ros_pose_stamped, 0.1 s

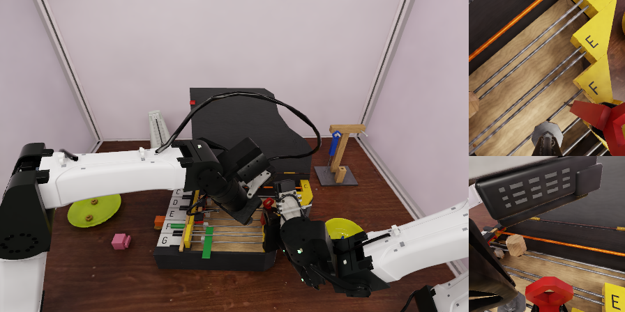R 220 -91 154, 91 33 -23, 32 -94 -9, 13. L 231 -42 145, 34 -34 -87, -71 -70 -1, 7. Camera -163 -8 630, 78 -1 -62, -2 -100 -1
right_pose: {position: {x: 0.2204, y: -0.0915, z: 0.1543}, orientation: {x: -0.779, y: -0.100, z: -0.604, w: 0.135}}
right_gripper: {position: 0.0134}
left_pose: {position: {x: 0.2314, y: -0.0418, z: 0.1454}, orientation: {x: 0.892, y: -0.375, z: 0.233, w: 0.095}}
left_gripper: {position: 0.0067}

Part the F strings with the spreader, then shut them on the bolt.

right_pose: {position: {x: 0.2217, y: -0.0907, z: 0.1680}, orientation: {x: -0.783, y: -0.010, z: -0.613, w: 0.103}}
right_gripper: {position: 0.0000}
left_pose: {position: {x: 0.2321, y: -0.0447, z: 0.1473}, orientation: {x: 0.891, y: -0.373, z: 0.240, w: 0.098}}
left_gripper: {position: 0.0000}
